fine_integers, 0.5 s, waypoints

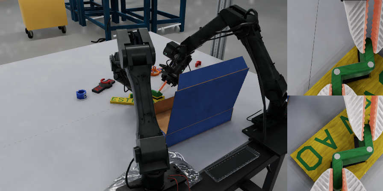R 394 -43 49, -2 74 -67, 100 4 1, 9. L 423 13 47, 4 -74 -67, -100 -4 -1, 9. Camera -404 589 625, 71 -48 -51, -56 -83 0
39424,-4314,4890,-16936,-17621,-7552,930,42347,1329,4677,17653,-17059,7938,938

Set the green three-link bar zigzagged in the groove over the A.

39310,-4249,4647,-16925,-17545,-7599,276,42043,1404,4375,17688,-16943,7930,320
